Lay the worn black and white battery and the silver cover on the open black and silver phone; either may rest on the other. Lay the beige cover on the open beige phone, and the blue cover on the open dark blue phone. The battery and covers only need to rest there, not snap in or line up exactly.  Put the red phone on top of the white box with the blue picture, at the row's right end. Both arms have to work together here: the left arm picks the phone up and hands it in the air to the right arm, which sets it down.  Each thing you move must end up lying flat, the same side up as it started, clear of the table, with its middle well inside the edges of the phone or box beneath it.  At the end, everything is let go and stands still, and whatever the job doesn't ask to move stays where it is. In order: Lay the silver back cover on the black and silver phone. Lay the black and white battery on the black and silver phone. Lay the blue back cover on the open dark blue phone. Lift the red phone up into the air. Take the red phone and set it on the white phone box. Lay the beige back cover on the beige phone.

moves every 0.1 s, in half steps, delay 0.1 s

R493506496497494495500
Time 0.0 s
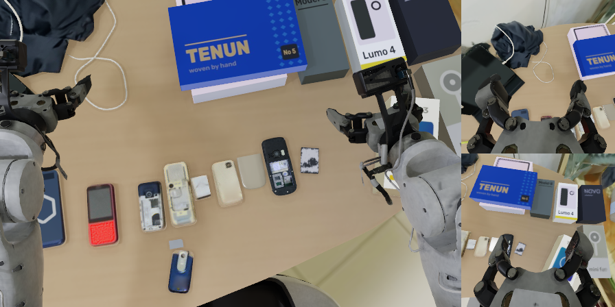C576 R550683322476559577594495533121e588677204 L423676324497556583600501503120e426669199

R483514492495488493500
R467528484489474483500
R454544475483464474500
R447546473482458471491
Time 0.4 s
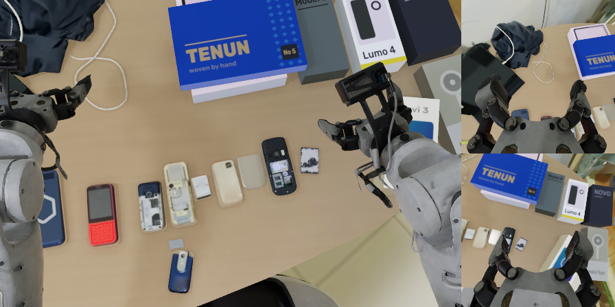C576 R544688319472565570588489546121e590676208 L423676324497556583600501503120e426669199

R443550471480454469491
R443550472480452469488
R441550472480452469493e515478579
R443550472481454467490e509474584
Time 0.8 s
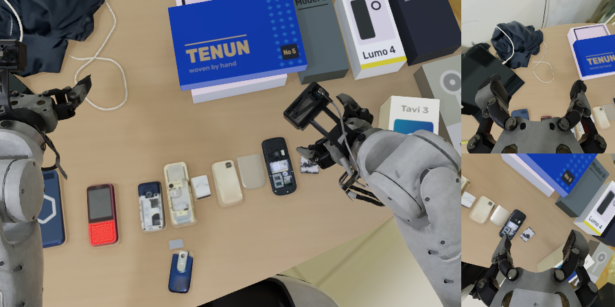C576 R532698312467581548563481575109e592674219 L423676324497556583600501503120e426669199

R447550473481454465494
R443548472480452469490
R438548474480452471493e496446608
R444548475481454467490e495426622
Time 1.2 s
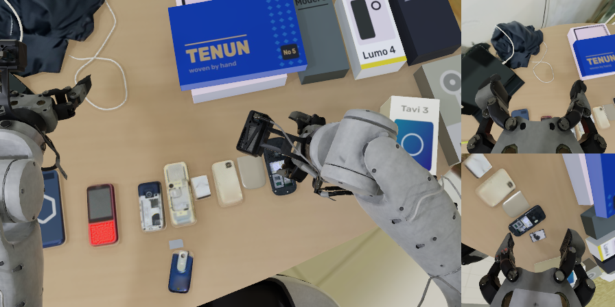C576 R519709304474593524529483594097e590668236 L423676324497556583600501503120e426669199

R455548481484454463494
R455544481485456466494
R451540481486458470500e427440578
R467528490491468477500
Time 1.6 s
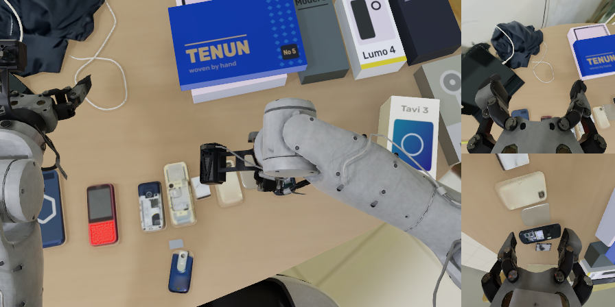C576 R508719297491599505494494600089e583656256 L423676324497556583600501503120e426669199

R480518497493480484500
R492510498495492493500
R498504502e493488511
Re500490508
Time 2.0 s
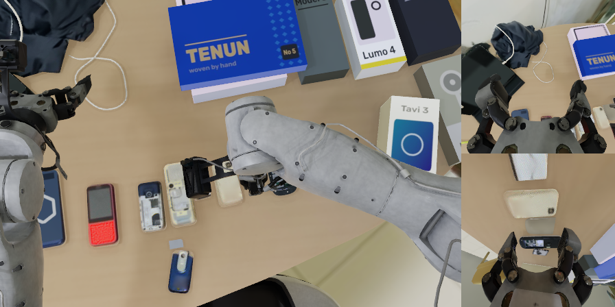C576 R504723296500600500481500598088e574651262 L423676324497556583600501503120e426669199

R505500505
R503500503
hold
hold
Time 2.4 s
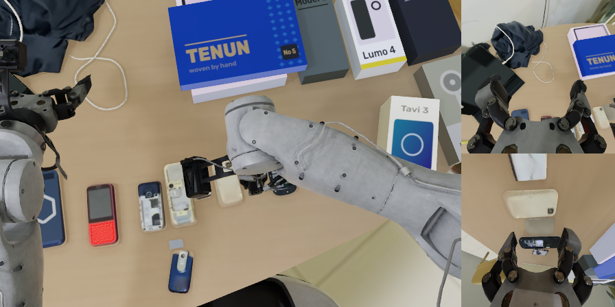C576 R504723296500600500481500598088e574650263 L423676324497556583600501503120e426669199

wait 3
R502512500
R502522502500498500500
R502524498
R499520496500496500500e498476516
R497516495e499468522
